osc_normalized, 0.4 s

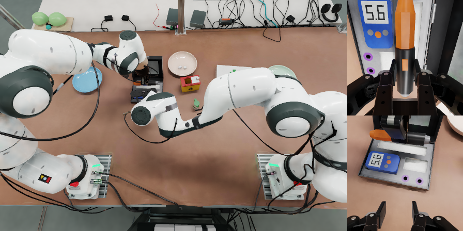R 332 190 114, 48 9 -87, 16 -99 -2, 46. L 500 212 91, -2 -4 -100, 100 -2 -2, 29. Camera -11 32 940, 33 2 -95, -1 -100 -3

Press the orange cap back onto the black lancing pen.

[-0.006, 0.001, -0.006, 0.000, 0.000, 0.000, -0.05, 0.000, 0.006, -0.093, 0.002, 0.001, -0.007, 0.99]
